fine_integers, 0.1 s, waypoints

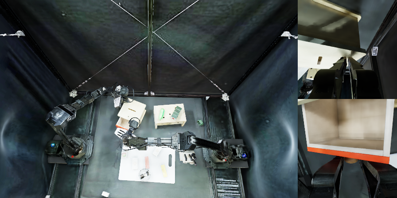R 116 171 55, 48 31 -82, -31 -81 -49, 24. L 322 144 120, 2 -68 -73, 100 3 0, 0. Camera -206 -7 1256, 44 1 -90, 2 -100 1
11630,17062,5498,-25738,5987,-5837,2393,32224,14443,11974,17496,18097,-6874,0

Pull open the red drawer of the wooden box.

9827,17692,5599,-25707,5914,-5795,858,31788,14516,11066,17685,18267,-6806,0
